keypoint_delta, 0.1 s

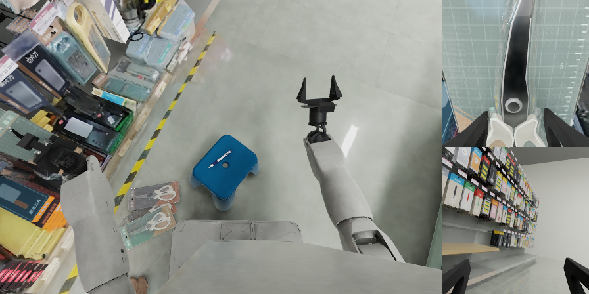R 338 630 474, -7 -54 84, 99 -15 -1, 89. L -583 675 242, -86 32 39, 42 1 91, 51. Base. Camera 1156, 0 94 34, 100 0 0

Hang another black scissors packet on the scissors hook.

R500500500500500500500499500 L471491507489493484503493511 B500500500
